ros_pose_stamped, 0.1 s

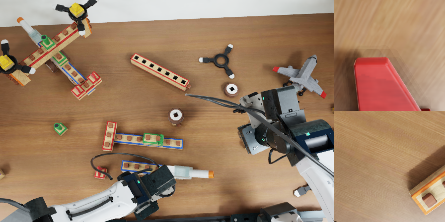R 235 -199 193, 34 12 -93, 37 -93 2, 55. L 82 101 17, 0 1 -100, -88 -48 0, 31. Camera 30 27 893, 36 -1 -93, -5 -100 -1
right_pose: {position: {x: 0.2351, y: -0.1986, z: 0.1926}, orientation: {x: -0.965, y: -0.186, z: -0.181, w: 0.025}}
right_gripper: {position: 0.0551}
left_pose: {position: {x: 0.0821, y: 0.1013, z: 0.0171}, orientation: {x: -0.860, y: 0.510, z: 0.004, w: 0.002}}
left_gripper: {position: 0.0311}

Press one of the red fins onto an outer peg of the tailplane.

right_pose: {position: {x: 0.2352, y: -0.1986, z: 0.1927}, orientation: {x: -0.965, y: -0.186, z: -0.181, w: 0.025}}
right_gripper: {position: 0.0556}
left_pose: {position: {x: 0.0872, y: 0.0923, z: 0.0328}, orientation: {x: -0.860, y: 0.510, z: -0.015, w: -0.006}}
left_gripper: {position: 0.0000}
